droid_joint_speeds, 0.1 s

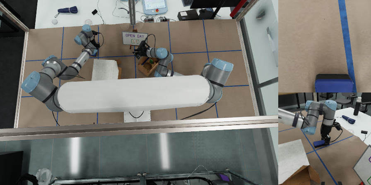R joints 35 -59 112 -52 101 20, 471 -12 351, 40 67 -62, 86 -51 0, 24. L joints -59 -137 -41 -111 -131 -25, 703 428 15, -15 3 -99, -19 -98 0, 72. Camera -189 -24 1645, 22 0 -98, -6 -100 -1

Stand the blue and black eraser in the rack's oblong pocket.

[-0.01, 0.00, -0.01, -0.02, 0.00, 0.00, 0.68, 0.01, -0.01, -0.01, 0.01, 0.00, 0.00, 0.23]
